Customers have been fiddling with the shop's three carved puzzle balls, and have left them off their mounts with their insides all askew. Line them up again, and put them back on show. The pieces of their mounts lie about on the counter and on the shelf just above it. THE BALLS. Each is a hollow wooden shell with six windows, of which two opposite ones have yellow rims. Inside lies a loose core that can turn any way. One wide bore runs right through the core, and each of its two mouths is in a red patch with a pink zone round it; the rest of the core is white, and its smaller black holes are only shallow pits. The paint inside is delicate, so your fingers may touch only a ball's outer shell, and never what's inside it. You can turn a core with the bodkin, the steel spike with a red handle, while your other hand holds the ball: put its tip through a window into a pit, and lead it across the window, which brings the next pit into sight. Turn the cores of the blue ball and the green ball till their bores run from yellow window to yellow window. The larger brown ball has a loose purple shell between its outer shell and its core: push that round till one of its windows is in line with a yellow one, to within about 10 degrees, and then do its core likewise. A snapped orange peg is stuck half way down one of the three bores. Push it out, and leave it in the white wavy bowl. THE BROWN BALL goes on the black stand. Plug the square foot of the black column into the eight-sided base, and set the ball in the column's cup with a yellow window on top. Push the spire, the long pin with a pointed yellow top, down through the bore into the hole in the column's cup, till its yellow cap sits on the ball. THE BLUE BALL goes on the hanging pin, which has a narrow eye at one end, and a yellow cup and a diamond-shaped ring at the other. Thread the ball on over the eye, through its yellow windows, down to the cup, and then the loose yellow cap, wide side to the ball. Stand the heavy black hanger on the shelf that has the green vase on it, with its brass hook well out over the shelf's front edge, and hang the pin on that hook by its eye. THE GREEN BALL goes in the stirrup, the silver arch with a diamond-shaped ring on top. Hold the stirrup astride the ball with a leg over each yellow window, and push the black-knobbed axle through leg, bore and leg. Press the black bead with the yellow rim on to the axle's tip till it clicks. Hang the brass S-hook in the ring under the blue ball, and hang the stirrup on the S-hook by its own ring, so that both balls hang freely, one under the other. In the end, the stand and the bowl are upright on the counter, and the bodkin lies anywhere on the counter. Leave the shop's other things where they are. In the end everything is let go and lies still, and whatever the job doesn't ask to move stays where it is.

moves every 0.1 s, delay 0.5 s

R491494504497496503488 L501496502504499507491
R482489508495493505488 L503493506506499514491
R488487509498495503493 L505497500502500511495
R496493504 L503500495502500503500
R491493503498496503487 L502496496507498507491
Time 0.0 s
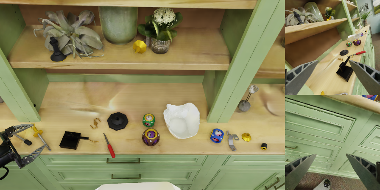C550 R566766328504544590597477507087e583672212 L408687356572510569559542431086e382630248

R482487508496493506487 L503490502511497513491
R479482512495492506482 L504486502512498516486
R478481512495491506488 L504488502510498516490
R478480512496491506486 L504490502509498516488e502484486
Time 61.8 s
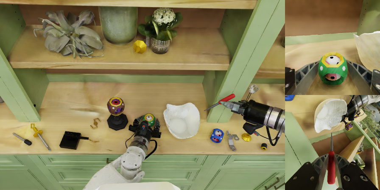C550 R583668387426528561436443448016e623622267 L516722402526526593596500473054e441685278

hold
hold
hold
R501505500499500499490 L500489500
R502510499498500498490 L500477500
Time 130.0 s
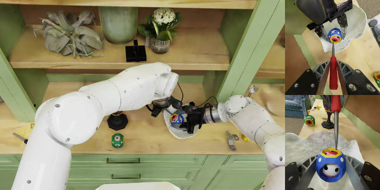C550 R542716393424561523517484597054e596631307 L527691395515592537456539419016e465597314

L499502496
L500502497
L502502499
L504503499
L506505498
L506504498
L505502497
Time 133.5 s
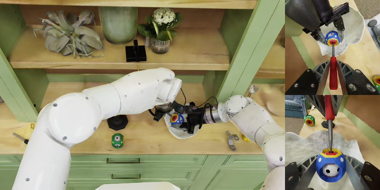C550 R542716393424561523517484597054e596631307 L529693392514592537455539419016e463599315

hold
hold
hold
hold
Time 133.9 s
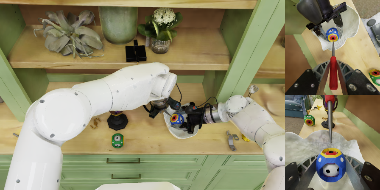C550 R542716393424561523517484597054e596630307 L524687392514592537455539419016e459595314

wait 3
R503489499 L498490493
R506478498500499500500 L496479486
R508473496500499501500 L492474481500500499490
R506474495500499502500 L488477478499498499490
R505473492500499504500 L480488480497494498490
R503471491500500506500 L474497483496492497490
R503471490500501508500 L469505487495491496490
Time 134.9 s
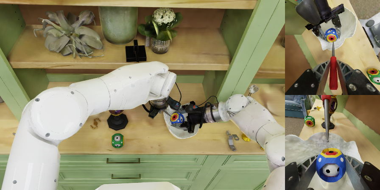C550 R543712393424561523516484597054e598629306 L524684389514592536455539419016e456592313

R502471488500500508500 L469508490494490496490
R502472487500500509500 L468510493494489496490
R502470487500501510500e515501482 L468513494494489496490
R502471485500501510500 L467515495494489496490e469514499
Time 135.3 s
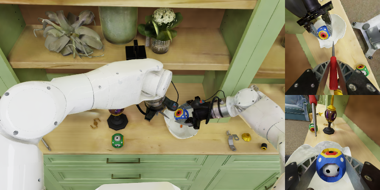C550 R546701391421557523517485597054e603624302 L517679380514593533462536415016e447587310

R502471484499500510500 L467516496494489496490e469515498
R501472484499500510500 L468516496495488495490
R502471486500501510500 L469515497495488495490
R502470485500500510500 L468516497495488494490
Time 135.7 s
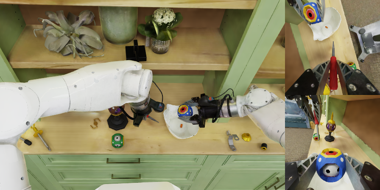C550 R547688386414546523520487597054e608623296 L505682376516595528478531408016e435588309

R501470485499500510500 L467517498496488494490
R501474487499500509500 L467518498497487494490
R501478488500500508500 L468518499498487493490
R501483490500500506500 L468518500498487492490
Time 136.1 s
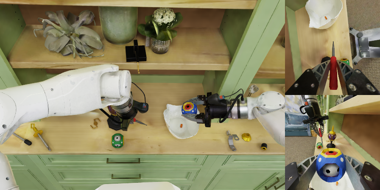C550 R548676381409533524522491597054e613622289 L492688374519595523495525403016e423593307

R500487491499500505500 L468518501499486492490
R500491493499500504500 L468519502500486492490
R500494494 L469519502500486491490
R500497496 L470518504501485491490
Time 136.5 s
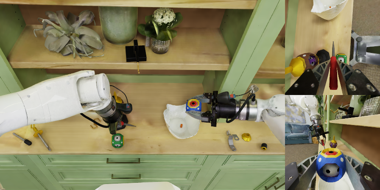C550 R548665376405521524524495597054e616622284 L480694374524594524514521403016e412599302

R499499498 L470518505501485491490
L470517505502486490490
L468517507502486491490
L468516509502487491490
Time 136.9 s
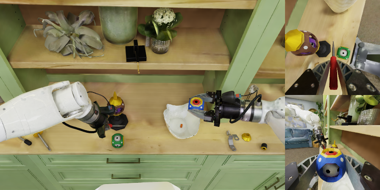C550 R549661373404516525524496597054e618621281 L468701375530591529535518408016e401607295

L469514512503488492490
L468513514502488493490
L470512516502489492490
L470511520503489493490
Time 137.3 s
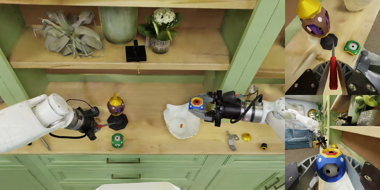C550 R549660373404516525524496597054e618621280 L456708377535585539555515418016e393614287

L470511520502490494490
L472509521502491494490
L473509522503491494490e502514502
L473510520503492494490e502515503
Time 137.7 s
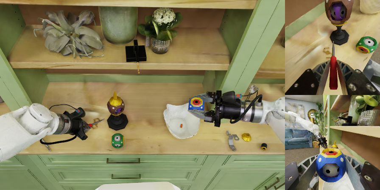C550 R549660373404516524524497597054e618621280 L445712383539578549569510428016e389619282

L473511518502492494490
L482508511501495497490
L487508508501496497490
L487509509502495496490
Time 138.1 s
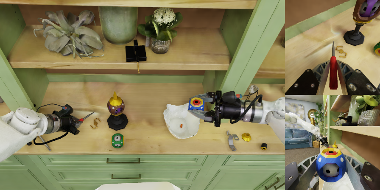C550 R549660373404516524524497597054e618621280 L434715392539572558579506439016e389622282

L483511508501495497490
L489508505501497498490
L495508503
L498511501
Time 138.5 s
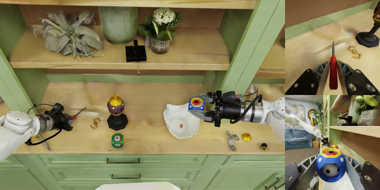C550 R549660373404516524524497597054e618621280 L426718397539567563584502446016e390627283

L499511500
L499509500
L500508500
L500508500499499500490
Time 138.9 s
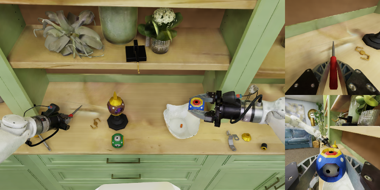C550 R549660373404516524524497597054e618621280 L421721400538564566587501450016e391629284

L499508499
L499507499
L499504500500500500521
L500502500500500500521
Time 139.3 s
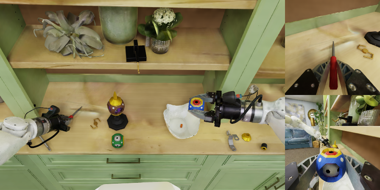C550 R549660373404516524524497597054e618621280 L421724400538564566587501450016e392631285

L499502500500500500515
L500502499
L500502499
hold
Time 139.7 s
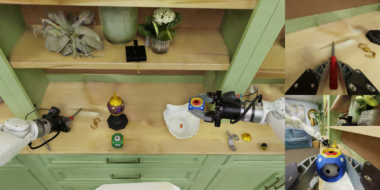C550 R549660373404516524524497597054e618621280 L421726400538565566587500451021e393631286

hold
hold
hold
hold
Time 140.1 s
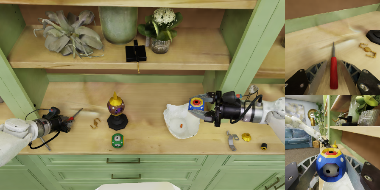C550 R549660373404516524524497597054e618621280 L421726400538565566587500451036e392631285

hold
L495493492
L490485485
L485481483500505505500
L486481483500511509500
L490483487501514510500
L490487490501514511500
L491490492500514511500
L490490493500514512500
L489491493500515512500
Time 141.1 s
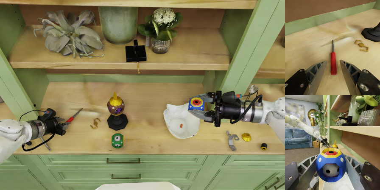C550 R549660373404516524524497597054e618621280 L417721393539568563582505443036e389627281

L490491493500515511500
L487492494500515512500
L487492493499515512500
L486493493498515511500
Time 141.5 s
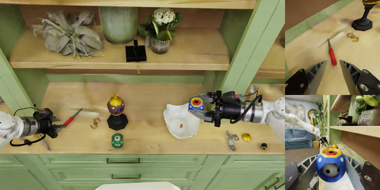C550 R549660373404516524524497597054e618621280 L413717388539575554566517427036e388623279

L485493493498515511500
L484494492498514512500e502497503
L484494492498514512500e502497503
L485494493499514511500
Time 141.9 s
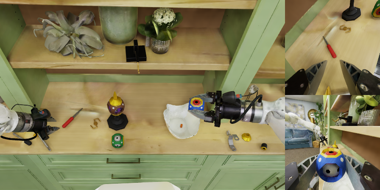C550 R549660373404516524524497597054e618621280 L409715384537582544544525414036e389620281

L483494493498514512500
L484495493497515512500
L485494495498515512500
L485495496498515512500
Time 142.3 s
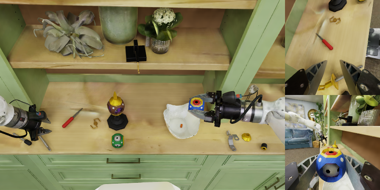C550 R549660373404516524524497597054e618621280 L403713380532589532520527406036e390618283

L486495497498515511500
L488495499498515511500
L488495500499515511500
L490495502499516511500
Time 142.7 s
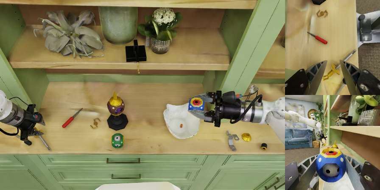C550 R549660373404516524524497597054e618621280 L397711377522595523494525403036e392616286

L492496504499516511500
L494495507499516510500
L494495508499516510500
L494496510499515510500
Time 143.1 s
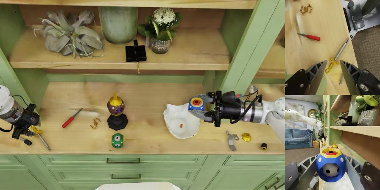C550 R549660373404516524524497597054e618621280 L391710375511598516468519407036e394613289

L496497509499515509500
L497498506500509506500
L497501504500505504500
L497503504500505503500
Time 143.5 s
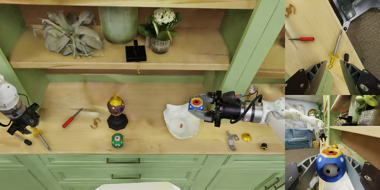C550 R549660373404516524524497597054e618621280 L388709377499599513445510417036e397612292

L498505504500505504500e502507503
L496506503499505504500
L500504503500504502500
L499501502
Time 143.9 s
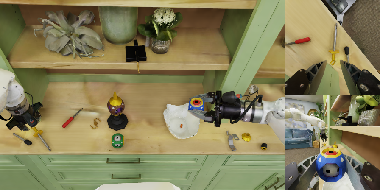C550 R549660373404516524524497597054e618621280 L387708380492599513432504426036e399611295

hold
hold
hold
hold
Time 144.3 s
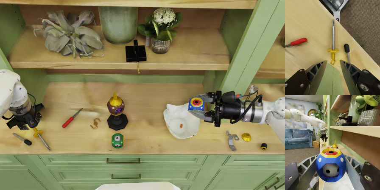C550 R549660373404516524524497597054e618621280 L386710381488599512427500431036e400613296

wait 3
L499510502
L498519503
L498516500
L498514499
L497514501
L497515500
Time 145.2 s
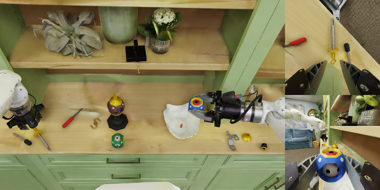C550 R549660373404516524524497597054e618621280 L386711382488598514427501432036e400613296

L498510499
L499509499
L499509500
L498509500
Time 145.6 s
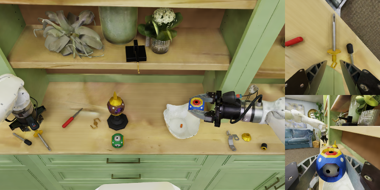C550 R549660373404516524524497597054e618621280 L385717382488598514427501432036e401616298

L498509499
L498509499
L499507499
L499504499499500501471
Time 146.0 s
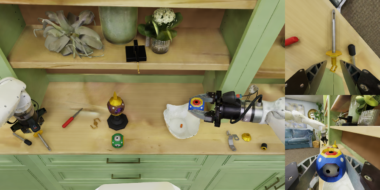C550 R549660373404516524524497597054e618621280 L385721383488598513427501432036e403618299

L499502499500500501471
L499502499500500500484
L499502498499500500493
L499502498499500500493
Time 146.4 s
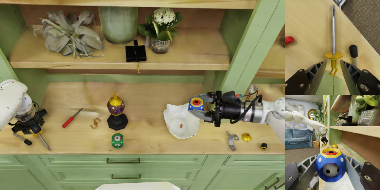C550 R549660373404516524524497597054e618621280 L385724383488598513427501432036e403620300

L500501499499500500493
hold
hold
hold
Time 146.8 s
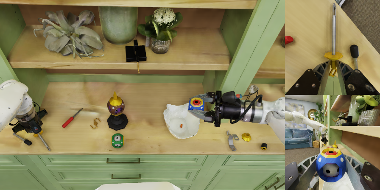C550 R549660373404516524524497597054e618621280 L384724383488598513427500432014e404620300

hold
hold
hold
hold
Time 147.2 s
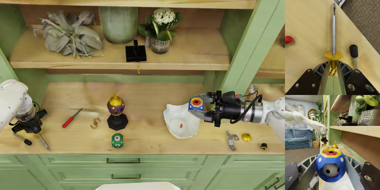C550 R549660373404516524524497597054e618621280 L384724383488598513427500432014e404620300

hold
R498498500500500501500 L501489499
R496496499 L501477499
R495495499 L513472501500498496490
R495494499501500502500 L525476501500496492490
R495494499 L533482501499496489490
R495495499 L534485500498495489490
R495495499500500501500 L534487500498494489490
R495494499 L536487501498495489490
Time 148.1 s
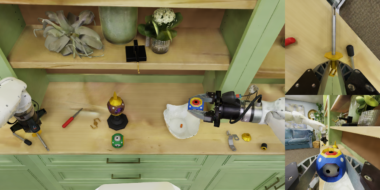C550 R548660373404515524524497597054e618621280 L386718381489599511428500430014e403618300

R495494499500500502500 L536488500498495489490
R495493499 L536489501498495488490
R495494500 L536491499498495488490
R495494499 L536491499498495489490
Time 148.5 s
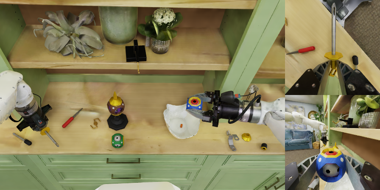C550 R546658372404513524524497597054e619621279 L400714380504600506434508425014e403616299

R494494499501500501500 L537491498497495489490
R495494499501500502500 L536491498497495488490
R495494499 L537491498497495488490e498507499
R495494499 L536491498497494489490
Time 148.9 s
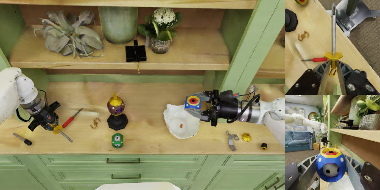C550 R544656372404512525524498597054e619621279 L415711379521598504442515420014e404616300

R494494499500500502500 L538490498498494488490
R495493500 L536490498498495488490
R495495499 L535490498498495488490
R495495499 L536491498497495489490
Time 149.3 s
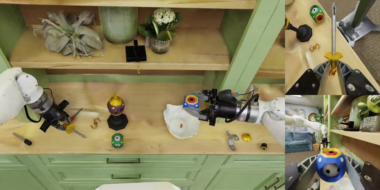C550 R542654371404510525525498597054e619621278 L429708377536593501451519415014e404617300

R495494499500500501500 L536491498497495488490
R495493499 L537490498498495488490
R495493499500500502500 L536490497498495489490
R495493499 L536490497497495488490
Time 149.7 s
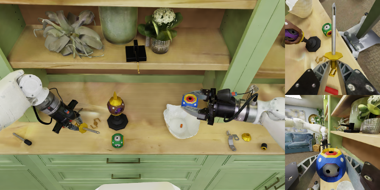C550 R540653371404509525525498597054e619621278 L445705376551586501462523410014e403620300

R494494499 L536490498497495488490
R494494499501500502500 L535491498497494489490
R495494499 L536490497498494488490
R495495499 L535490497498495488490
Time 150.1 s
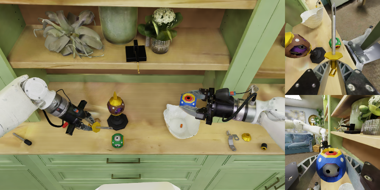C550 R539651370403508525525499597054e620620277 L459703374564577501473524407014e402622299

R495495499 L534490497497495488490
R495494499500500501500 L536489497497495488490
R495494499500500502500 L536490497497495489490
R495493499 L536491497497495489490
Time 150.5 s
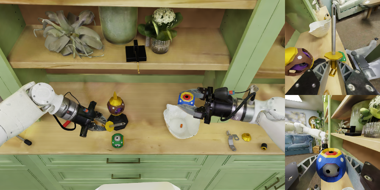C550 R537649370403506525525499597054e620620277 L475700373576565504485524404014e402625298

R495495499 L536490497497495488490e501516498
R495495499501500501500 L537490496497495488490e501518498
R495496499 L537489497497495488490
R496496500500500502500 L537489496497495488490
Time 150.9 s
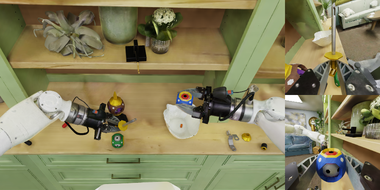C550 R535647370403505525525500597054e620620276 L489697372585552507496521402014e401629297

R496497500 L536490496497495488490
R495498499 L536490495497495488490
R494498498 L537489496497495488490
R495498498501499501500 L537489496497495488490
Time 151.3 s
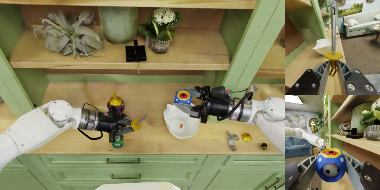C550 R533646369403503525525500597054e620620276 L503694371592537512507516401014e402634297

R496498499 L534490496498496489490
R497499500 L529491496498497491490
R497499500500500501500 L523492498498497493490
R497499500 L513493500500498496490e505510499
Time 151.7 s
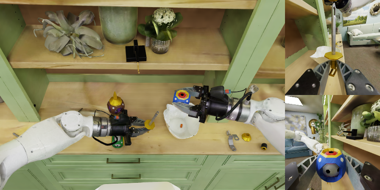C550 R532645369403502525525500597054e620620276 L518692369596522519517509402014e405640298

R497499499 L511493501500498496490e504510499
R497498499 L511492502500498495490
R498498499 L512493500500499496490
R499499500 L509494502500498497490
